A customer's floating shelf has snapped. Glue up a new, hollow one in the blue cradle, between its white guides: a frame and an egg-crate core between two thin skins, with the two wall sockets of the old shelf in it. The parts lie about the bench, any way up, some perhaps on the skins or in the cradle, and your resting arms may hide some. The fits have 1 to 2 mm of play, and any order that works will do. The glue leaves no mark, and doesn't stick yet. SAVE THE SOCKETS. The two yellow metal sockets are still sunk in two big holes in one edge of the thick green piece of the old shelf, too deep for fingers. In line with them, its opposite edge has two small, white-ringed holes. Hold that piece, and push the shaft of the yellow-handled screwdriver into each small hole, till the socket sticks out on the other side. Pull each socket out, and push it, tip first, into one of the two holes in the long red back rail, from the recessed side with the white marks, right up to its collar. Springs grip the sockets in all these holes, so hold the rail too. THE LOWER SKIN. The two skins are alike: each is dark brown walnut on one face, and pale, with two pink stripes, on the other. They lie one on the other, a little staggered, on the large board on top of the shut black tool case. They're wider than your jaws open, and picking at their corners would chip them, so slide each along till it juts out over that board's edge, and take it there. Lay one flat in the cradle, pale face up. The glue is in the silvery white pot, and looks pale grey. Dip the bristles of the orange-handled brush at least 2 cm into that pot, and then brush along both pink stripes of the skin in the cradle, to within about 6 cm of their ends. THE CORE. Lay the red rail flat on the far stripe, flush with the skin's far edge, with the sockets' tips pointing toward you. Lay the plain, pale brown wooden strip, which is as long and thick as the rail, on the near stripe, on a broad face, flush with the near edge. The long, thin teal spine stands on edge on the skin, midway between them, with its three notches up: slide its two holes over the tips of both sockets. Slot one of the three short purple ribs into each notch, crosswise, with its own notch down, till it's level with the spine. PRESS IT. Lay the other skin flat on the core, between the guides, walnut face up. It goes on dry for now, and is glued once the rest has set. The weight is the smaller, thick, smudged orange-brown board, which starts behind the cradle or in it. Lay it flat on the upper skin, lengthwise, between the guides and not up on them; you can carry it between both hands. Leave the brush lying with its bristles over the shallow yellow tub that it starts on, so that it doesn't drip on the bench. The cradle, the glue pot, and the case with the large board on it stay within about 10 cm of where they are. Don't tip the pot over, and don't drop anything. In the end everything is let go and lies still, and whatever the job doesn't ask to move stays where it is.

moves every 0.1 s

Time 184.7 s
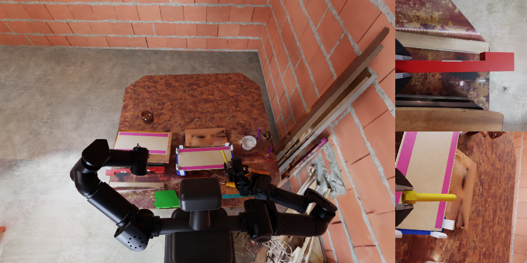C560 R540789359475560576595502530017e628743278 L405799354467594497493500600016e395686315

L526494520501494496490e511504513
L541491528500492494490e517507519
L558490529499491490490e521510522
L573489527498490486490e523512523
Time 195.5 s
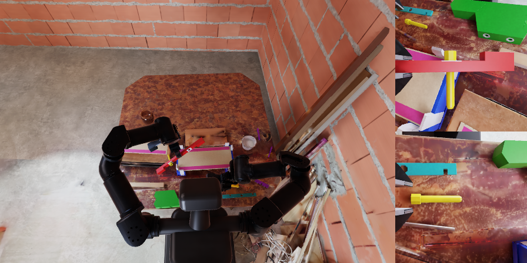C560 R528820332469595500500500600029e613731322 L471785370521595478468528590016e412697333

R498515501500500500511
R497518499499500500507
R497517498
R497515499
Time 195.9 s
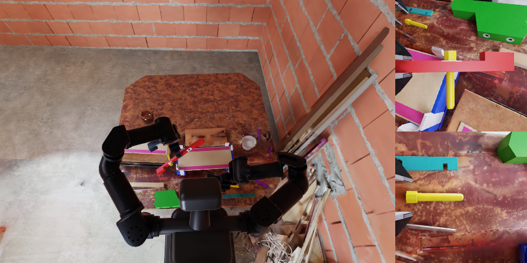C560 R527826332469595500500500600038e611733323 L471785370521595478468528590016e412697333

R497515499
R498509499500500500462
R499504499500500500462
R499501499500500500475
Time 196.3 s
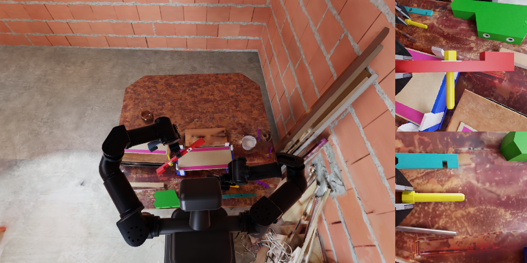C560 R527829332469595500500500600017e611735323 L471785370521595478468528590016e412697333

R499501499499500500484
R499500500499499500484
R499500500500500500484
R500493500
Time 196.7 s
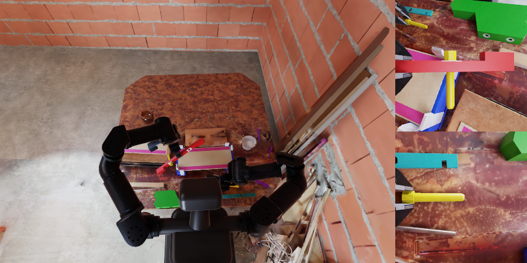C560 R526828332469595499500501600017e611734323 L471785370521595478468528590016e412697333

R500485499
R499475502
R500470504
R500480505
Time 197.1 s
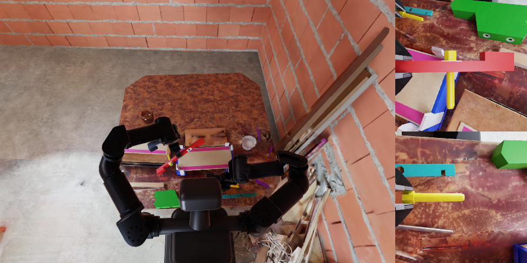C560 R526820331469595499500501600017e612731323 L471785370521595478468528590016e412697333

R500492505
R500498501
hold
hold
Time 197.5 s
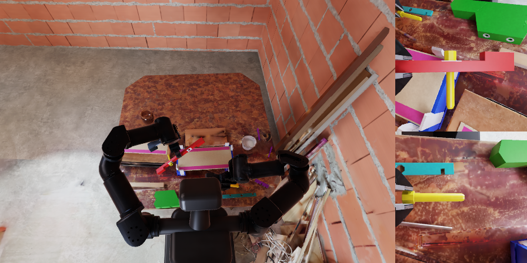C560 R526819332469595499500501600017e612731323 L471785370521595478468528590016e413697334

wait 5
L502500499500499500490e502500501
L506501497500497501490e505500502
L511502493500494503490e509501504
L514502489500493504490e511502505
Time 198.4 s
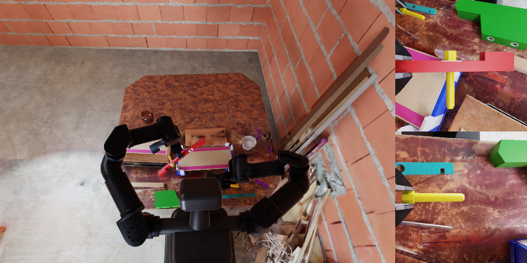C560 R526819332469595500500500600017e612730323 L474786368519596480461526588016e415697335

L515500485500494504490e512503505
L514499483499495505490e512503505
L512498482499497505490e512503505
L509497484499499504490e510502504
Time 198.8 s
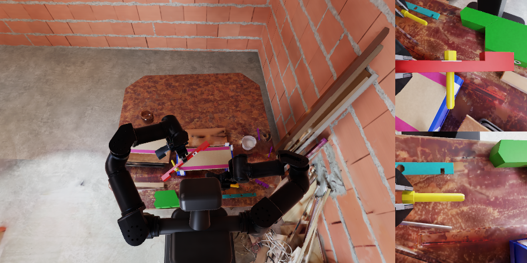C560 R526819332469595500500500600017e612730323 L479785361514597480454524585016e419698337

L505497490e506501502
L502499496e503501501
hold
hold
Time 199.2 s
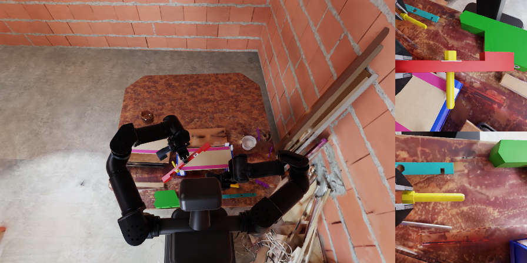C560 R526819332469595500500500600017e612730323 L480785360513597480453524585016e420698337

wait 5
R499497501497502501490
R498493502494505502490
R496488506493508504490
R495485506491510505490
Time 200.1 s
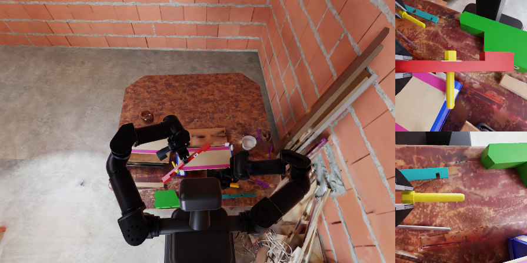C560 R525815331466594492508511599017e613729322 L480785360513597480453524585016e420698337

R495483507489512505490
R494481508489513506490
R494481509489513506490
R495481508488513506490
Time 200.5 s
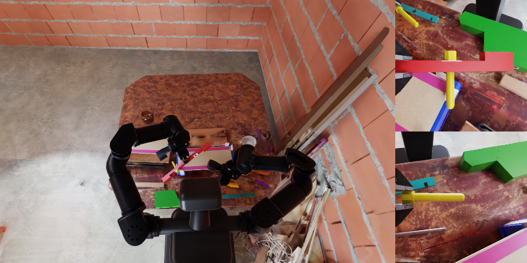C560 R522807332456588481523531592017e614728321 L480785360513597480453524585016e420698337

R494481508488513505490
R495481508489513505490
R495481509489512505490
R495482509488513506490
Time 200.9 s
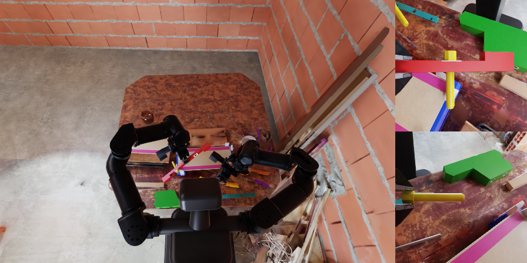C560 R520800333448581474534548581017e615726320 L480785360513597480453524585016e420698337

R495482508488513506490
R495482507488513505490
R495482509488513505490
R495482509488513505490
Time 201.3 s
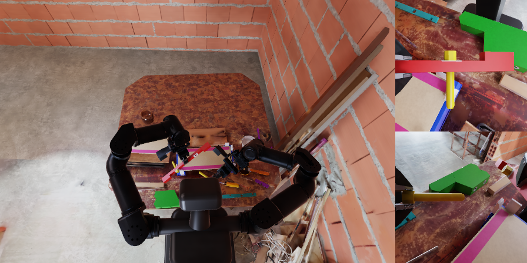C560 R517790335435570470544567560017e616726319 L480785360513597480453524585016e420698337

R495483509488513505490
R495484508488512505490
R495484509488512505490
R494484509488513505490
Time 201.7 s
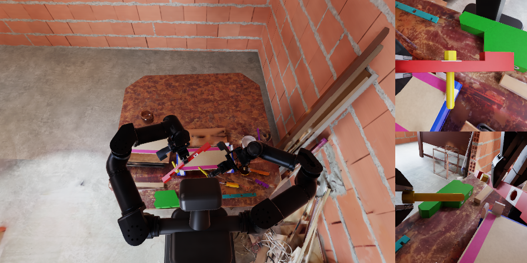C560 R514782337425558470547580538017e617725317 L480785360513597480453524585016e420698337

R494485510488513505490
R495486510488513505490
R494486511487513505490
R493487511487512505490
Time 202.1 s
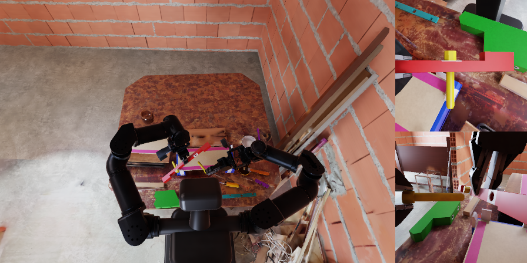C560 R510774341415547474545588513017e619725316 L480785360513597480453524585016e420698337

R492490513488511504490
R492492514489511504490
R496498508494506502490
R500503502
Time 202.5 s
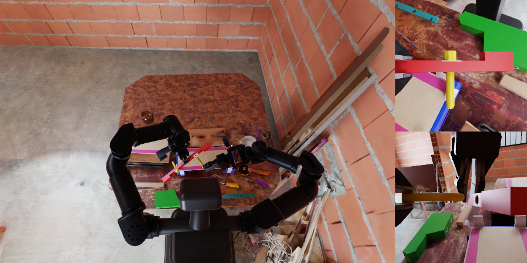C560 R507771345411540479541591498017e619726315 L480785360513597480453524585016e420698337

R501503501
R500502500
R500502500
R500502500
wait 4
R499502503
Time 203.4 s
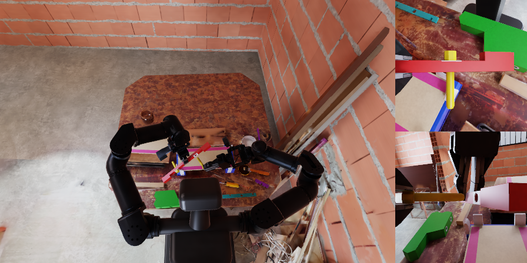C560 R507772345411540479542591497017e619726316 L480785360513597480453524585016e420698337

R497503507
R496502508
R497502507
R498501504
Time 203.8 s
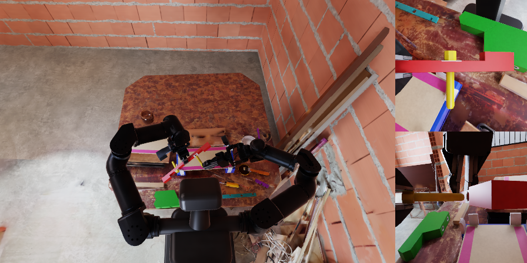C560 R506773348411541479542591497017e617727318 L480785360513597480453524585016e420698337

R498501503
R497501504
R498501503
R498500503
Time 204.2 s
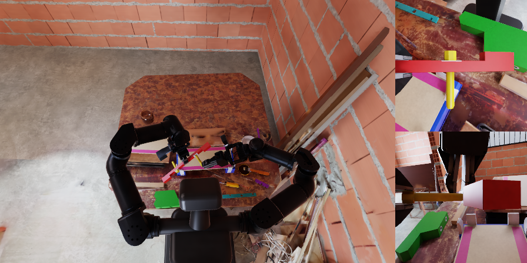C560 R505773349411541479542591497017e616727319 L480785360513597480453524585016e420698337

R498501504
R498500503
hold
hold
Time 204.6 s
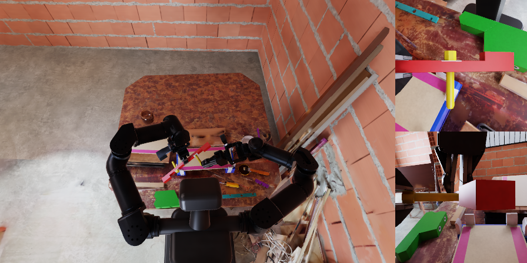C560 R505773350411541479542591497017e615727321 L480785360513597480453524585016e420698337

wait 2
R497501506
R494503512
R493504515
R493505517
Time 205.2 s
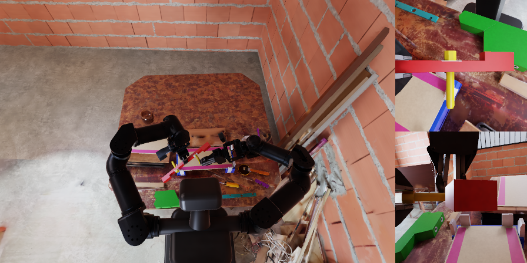C560 R502774354411540478542591497017e612728324 L480785360513597480453524585016e420698337

R493505517
R493504516
R496503511
R496503510
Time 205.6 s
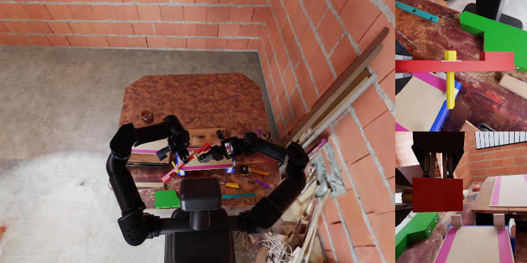C560 R500776359411540478542591497017e608728328 L480785360513597480453524585016e420698337

R496503510
R496503510
R497502508
R498502507
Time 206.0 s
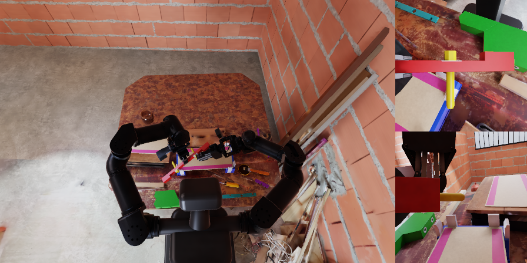C560 R498776362411540478542591497017e605729330 L480785360513597480453524585016e420698337

R498501506
R498501506
R499501505
R499501505
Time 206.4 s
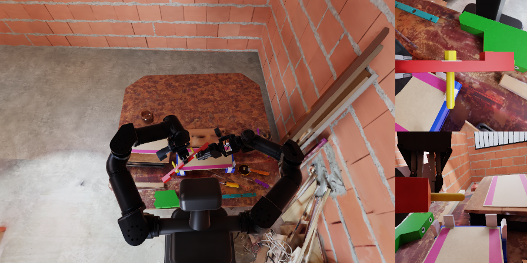C560 R497777363411540478542591497017e604729331 L480785360513597480453524585016e420698337

R498501506
R499501505
R500501503
R500500502
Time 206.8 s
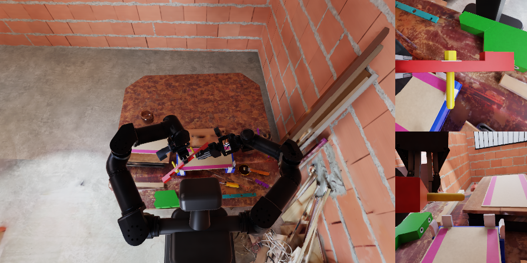C560 R497777364411540478542591497017e603729331 L480785360513597480453524585016e420698337

R500500502
R500500502
R500500502
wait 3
R500500501500500500514
R500500501500500500513
R500500500500500500510
R500500498
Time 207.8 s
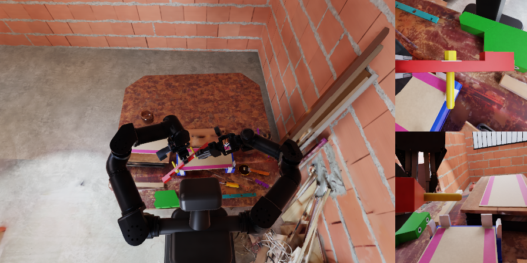C560 R497777365411541479542591497028e603729331 L480785360513597480453524585016e420698337

R500500498
R500500498
hold
R506497500
R511495501
R512495504
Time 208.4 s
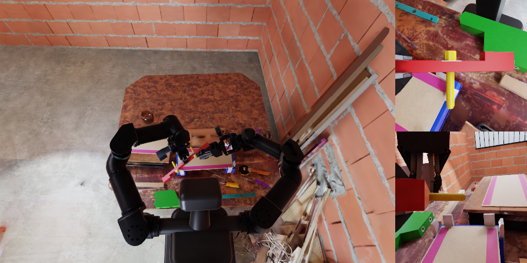C560 R499776365411541478542591497028e604729331 L480785360513597480453524585016e420698337

R510495505
R509496504
R508496504
R507497503
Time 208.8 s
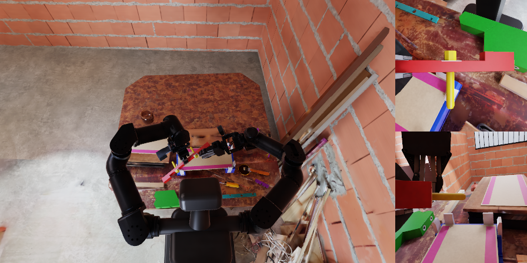C560 R502775365411541478542591497028e605728330 L480785360513597480453524585016e420698337

R506497503
R506497503
R506497503
R505497503
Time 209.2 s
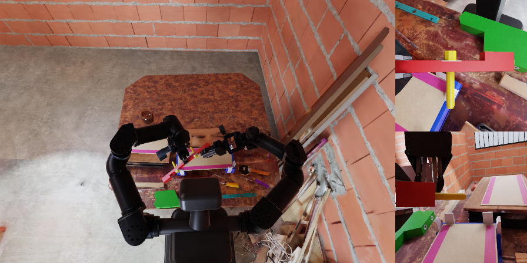C560 R504774366411541478542591497028e605727330 L480785360513597480453524585016e420698337

R503498502
R502498502
R501498502
R501499502
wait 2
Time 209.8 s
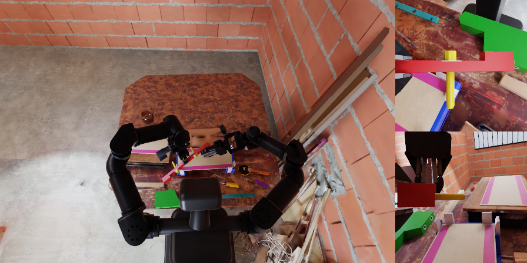C560 R505774366411541479542591497028e606726329 L480785360513597480453524585016e420698337

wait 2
R511498498e506496495
R537493493502500499500e518487483
R566488485e531479469
R578483478e535477459
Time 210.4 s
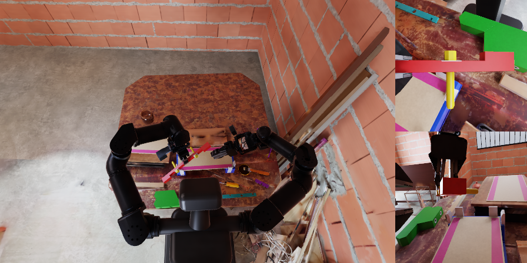C560 R523770362411541478542591499028e614722322 L480785360513597480453524585016e420698337

R571484475499502500500e530482459
R546488481e519489471
R519495493e507496488
R503498498
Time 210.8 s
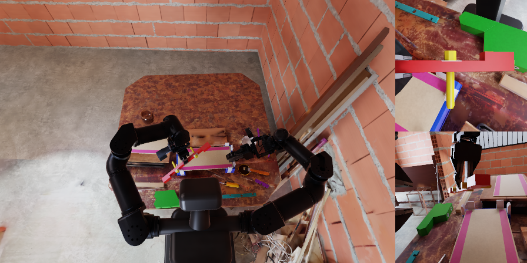C560 R539767357411540479542591497028e621718312 L480785360513597480453524585016e420698337

hold
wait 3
L502501501499496501490
L503501503498492501490
L504502506497488501490
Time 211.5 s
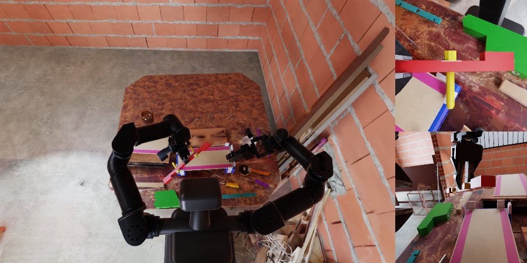C560 R539767356411541479542591497028e621718312 L481785360514597478447526581016e422698337

L506502508497485501490e513489500
L506503510497483502490e514488500
L504502512498482503490
L505503511497481502490
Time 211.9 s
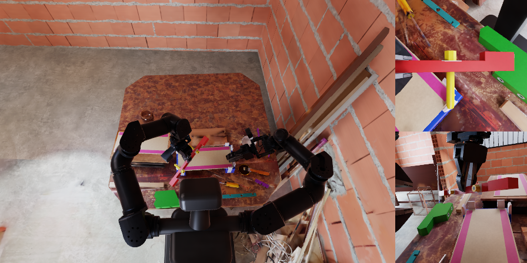C560 R539767356411541479542591497028e621718312 L485786363518596476428529563016e427695338

L505503511497481502490
L504503511497481503490
L505503511497482503490
L505503511497482502490e501503501
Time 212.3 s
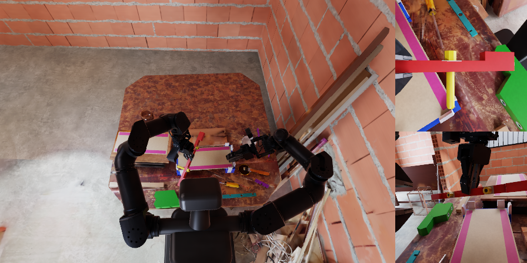C560 R539767356411541479542591497028e621718312 L488786366522595476413530540016e430693338

L505503511497481502490e497505501
L505504509497481501490
L505504509497482502490
L505503509496482502490
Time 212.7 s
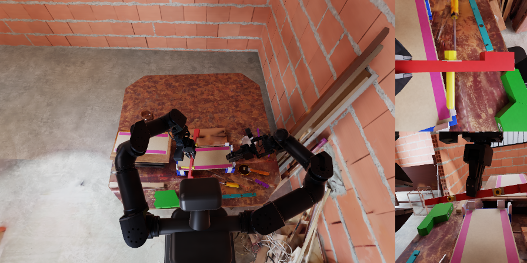C560 R539767356411541479542591497028e621718312 L491787370527594478405530513016e430694338

L505504509496482502490e493505501
L504504509497482503490e489507501
L508503507496481501490
L508502507496481501490
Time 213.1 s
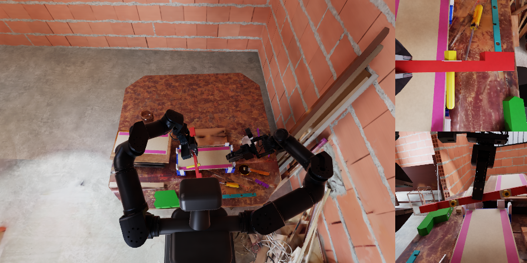C560 R539767356411541479542591497028e621718312 L494788373530593480405527485016e428695338

L505503508496482501490
L506503508496482501490e492504500
L506504508496482502490e492505500
L508503506496482501490
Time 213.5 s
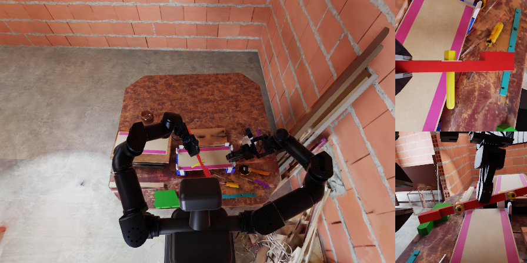C560 R539767356411541479542591497028e621718312 L497790377533593483412524459016e427696338

L508503506496482501490
L507503507496482502490
L507504507497482502490
L507504507497482502490e497505501
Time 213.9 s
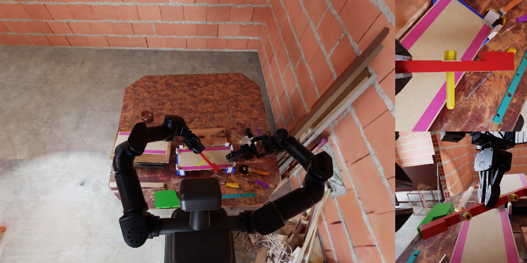C560 R539767356411541479542591497028e621718312 L500791380535593488426519435016e428695338

L507503507496482502490e496508502
L509503506495482500490
L508504506496482501490
L508505507497482501490
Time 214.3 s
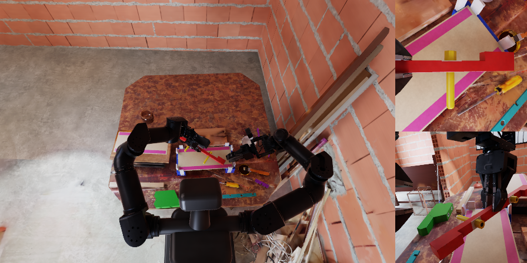C560 R539767356411541479542591497028e621718312 L503793384536593492446514417016e428697339

L509505506496483501490
L505503503497490501490e500509503
L504503504498491501490e499511503
L506504505497487500490
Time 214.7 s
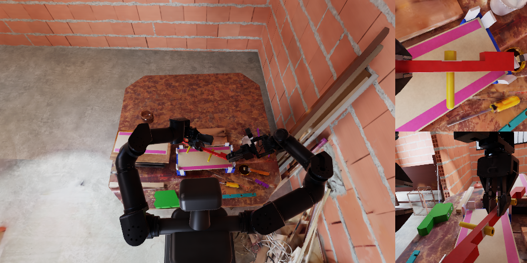C560 R539767356411541479542591497028e621718312 L505794386536593495462509408016e430700340

L505504505498489501490
L505503504498490501490
L504503504498490501490e502510503
L504504504498490501490e501512503
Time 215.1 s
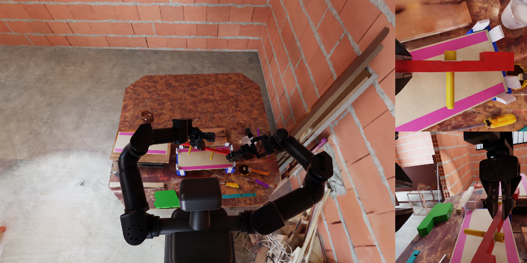C560 R539767356411541479542591497028e621718312 L507796388535594497476506403016e432702341

L505503503498492499490
L503503503498493500490
L503504503498493501490
L503504502499494501490
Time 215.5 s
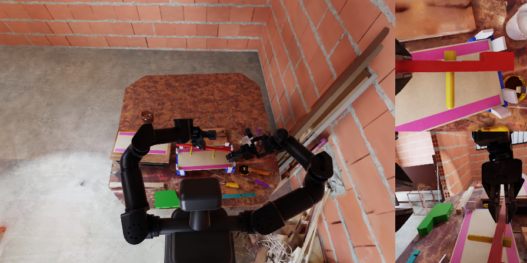C560 R539767356411541479542591497028e621718312 L508797389535594499487504401016e433704342

L502503502499494500490e499510502
L502503502499494500490e498512502
L502503502498494500490
L501502501499496500490
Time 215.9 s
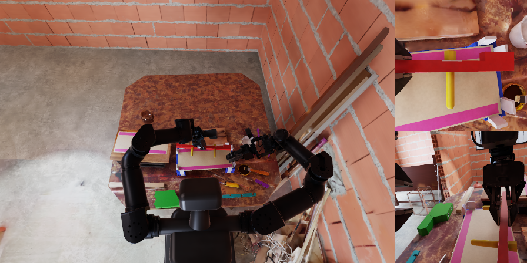C560 R539767356411541479542591497028e621718312 L509798390535594500494502400016e434707342

L502502502499497500490
L501503501498496500490
L501503501499495500490
L501503502499495501490e500511501
